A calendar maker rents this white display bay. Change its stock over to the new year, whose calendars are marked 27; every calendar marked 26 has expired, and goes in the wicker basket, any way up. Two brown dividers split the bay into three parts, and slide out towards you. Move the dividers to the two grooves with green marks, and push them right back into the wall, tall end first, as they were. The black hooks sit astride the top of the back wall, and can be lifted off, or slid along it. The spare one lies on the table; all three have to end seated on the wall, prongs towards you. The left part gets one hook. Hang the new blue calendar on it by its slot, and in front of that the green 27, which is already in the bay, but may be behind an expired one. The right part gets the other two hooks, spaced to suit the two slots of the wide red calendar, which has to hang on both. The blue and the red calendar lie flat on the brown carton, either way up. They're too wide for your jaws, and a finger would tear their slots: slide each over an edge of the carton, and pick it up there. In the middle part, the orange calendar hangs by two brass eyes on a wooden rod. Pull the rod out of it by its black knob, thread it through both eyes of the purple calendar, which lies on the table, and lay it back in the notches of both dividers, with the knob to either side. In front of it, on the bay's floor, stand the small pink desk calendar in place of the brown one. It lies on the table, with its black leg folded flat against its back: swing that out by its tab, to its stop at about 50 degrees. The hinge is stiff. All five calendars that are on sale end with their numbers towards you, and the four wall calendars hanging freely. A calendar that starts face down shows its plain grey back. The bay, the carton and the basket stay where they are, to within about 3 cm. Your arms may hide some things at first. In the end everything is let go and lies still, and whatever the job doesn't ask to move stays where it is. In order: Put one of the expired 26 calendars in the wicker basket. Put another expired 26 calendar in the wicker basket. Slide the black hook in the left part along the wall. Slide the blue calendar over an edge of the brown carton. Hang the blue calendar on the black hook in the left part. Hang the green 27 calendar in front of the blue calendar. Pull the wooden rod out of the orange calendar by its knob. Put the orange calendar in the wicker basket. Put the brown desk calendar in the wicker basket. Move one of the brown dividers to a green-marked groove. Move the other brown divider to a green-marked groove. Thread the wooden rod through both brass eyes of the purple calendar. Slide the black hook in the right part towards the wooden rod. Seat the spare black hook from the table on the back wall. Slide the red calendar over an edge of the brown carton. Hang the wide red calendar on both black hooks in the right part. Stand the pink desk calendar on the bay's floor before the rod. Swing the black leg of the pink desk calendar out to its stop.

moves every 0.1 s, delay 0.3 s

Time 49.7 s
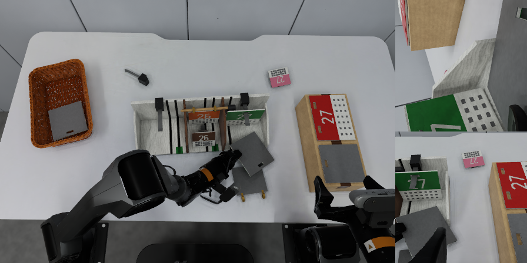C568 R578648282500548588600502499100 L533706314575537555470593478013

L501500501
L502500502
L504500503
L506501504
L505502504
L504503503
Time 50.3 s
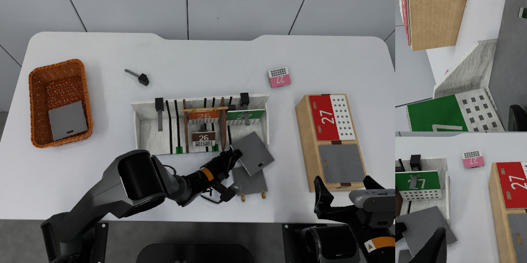C568 R578648282500548588600502499100 L534705314575536555471593478013

L502504502
L501505501
L500505501
L499505500500500502486
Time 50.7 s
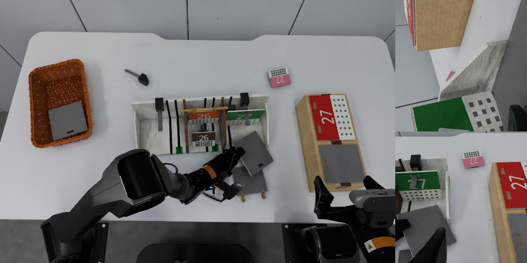C568 R578648282500548588600502499100 L536704315575535555472594478013

L499506500500500502486
L499505500500500501496
hold
hold
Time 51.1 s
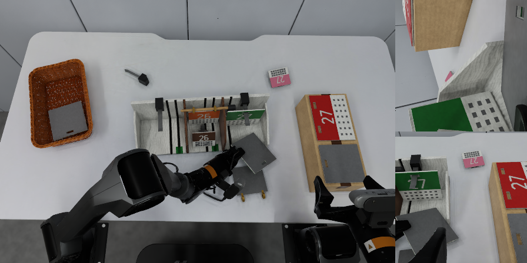C568 R578648282500548588600502499100 L536705315575537555471593477004

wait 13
L499495499
L497491498
L493483495
L489475493
L484464488502501499497
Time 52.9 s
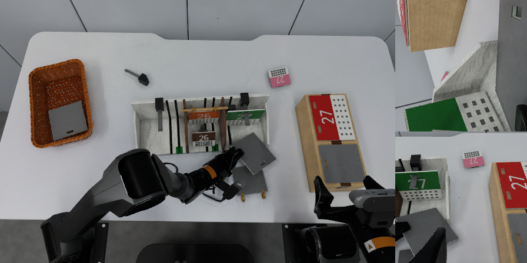C568 R578648282500548588600502499100 L535706315575537555470593477004

L481457483502501499496
L476450480502502497497
L472446479502502496496
L464448481502501496496
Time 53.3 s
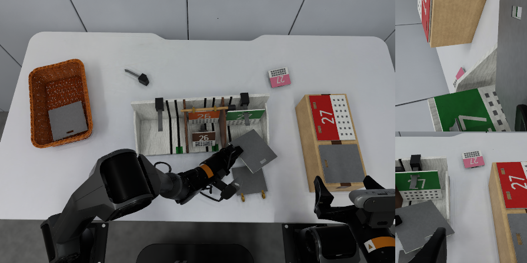C568 R578648282500548588600502499100 L532693313576533555474594480004

L458451482502500496496
L449460487502498497496
L442466492501496498496
L444480500500494500496
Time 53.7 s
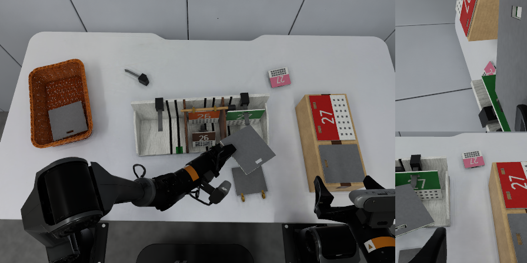C568 R578648282500548588600502499100 L522673308579526555481597483004

L449491506500493501496
L453497508500492501496
L467500505500495502496
L468504507499494502496
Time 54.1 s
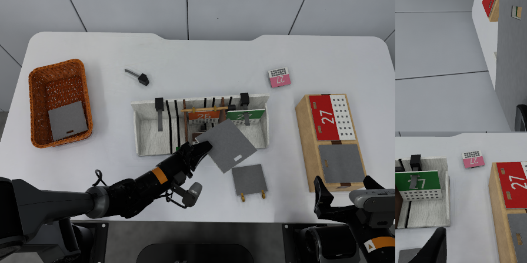C568 R578648282500548588600502499100 L505662308577522560486598483004

L465507511498492503496
L459509514497490503496
L469509509497492502496
L469510510497492503496
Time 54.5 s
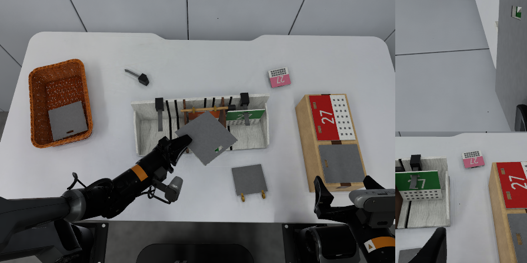C568 R578648282500548588600502499100 L493661312571521567487598483004

L465512513497490503496
L460513516496488503496
L470512511496491503496
L470512510496491503496
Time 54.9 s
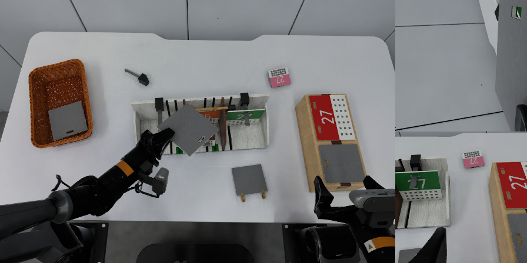C568 R578648282500548588600502499100 L482662317563524574487597480004

L466513512496489503496
L460514514495487503496
L470512509496490502496
L469512508495490502496
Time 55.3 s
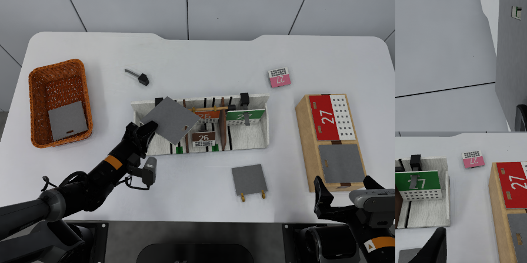C568 R578648282500548588600502499100 L472664323553527581487596476004

L465512509495489502496
L459513510495487502496
L469511506496490502496
L468511504495490502496
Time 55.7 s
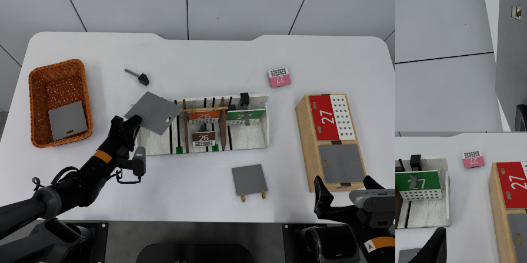C568 R578648282500548588600502499100 L461666328541531586489595471004

L463511504495489502496
L458511505495487501496
L470509503496490501496
L469508502496490501496
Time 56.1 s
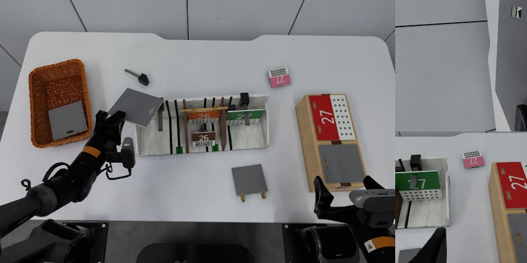C568 R578648282500548588600502499100 L449668332528534590492594467004

L463508502495488501496
L457507503495486501496
L469504502497490500496
L469503502498490500496
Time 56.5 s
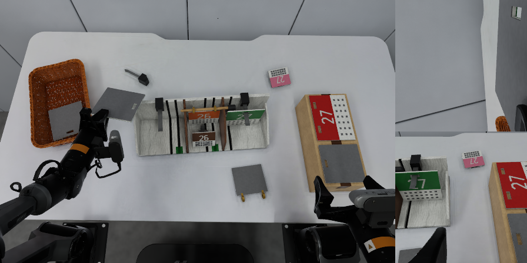C568 R578648282500548588600502499100 L437670334515537592495593463004

L464503502497489501496
L458504503496487501496
L469505502496491500496
L470509502496491500496
